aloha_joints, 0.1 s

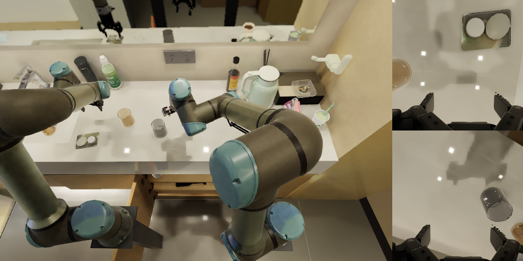R joints 116 -74 114 -153 -93 1, 495 67 216, 37 13 -92, -43 90 -4, 87. L joints 99 -62 105 -136 -91 5, 571 533 114, 6 0 -100, -8 100 -1, 87. Camera -114 -45 1078, 50 3 -87, 1 -100 -2
[1.732, -1.088, 1.834, -2.381, -1.588, 0.092, 1.00, 2.032, -1.296, 1.992, -2.679, -1.630, 0.009, 0.99]

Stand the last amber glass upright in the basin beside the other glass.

[1.598, -1.161, 1.914, -2.391, -1.580, -0.043, 1.00, 1.906, -1.431, 2.172, -2.779, -1.575, -0.034, 1.00]
